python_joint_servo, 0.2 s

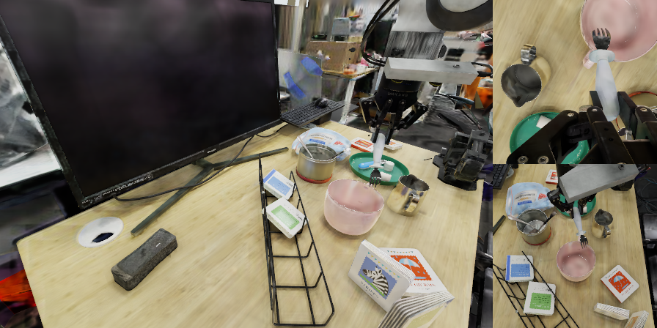R joints -3 -4 -6 -135 2 130 50, 481 -73 206, -2 4 -100, 87 49 0, 23. Camera 372 522 439, 57 -63 -53, -73 -68 3
arm.servo_j([-0.055, -0.073, -0.108, -2.348, 0.043, 2.262, 0.873])
arm.gripper.move(0.023)

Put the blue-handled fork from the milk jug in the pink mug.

arm.servo_j([-0.053, -0.070, -0.105, -2.353, 0.048, 2.273, 0.878])
arm.gripper.move(0.000)
